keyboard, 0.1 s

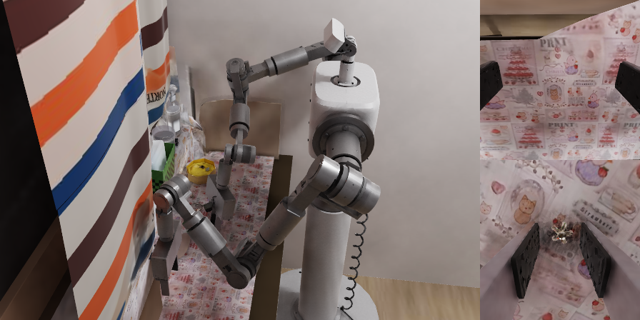R -92 1284 1451, -16 98 -7, -38 0 92, 32. L -214 1207 1119, -2 100 1, 15 -1 99, 94. Camera 1303, 0 56 83, 100 0 0

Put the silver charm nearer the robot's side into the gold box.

R> f1 w1 x32
